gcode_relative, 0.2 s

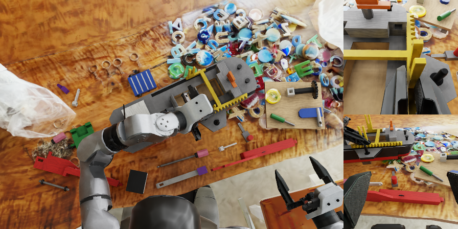R 164 -279 152, 89 37 -25, 38 -93 -3, 82. L 309 -100 91, 40 -75 -52, -88 -47 0, 6. Camera 117 -2 846, 23 1 -97, 4 -100 0

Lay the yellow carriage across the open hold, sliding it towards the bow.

T2 G91 G1 X0.5 Y0.0 Z-3.3 A0.0 B-0.2 C0.1 S0.0
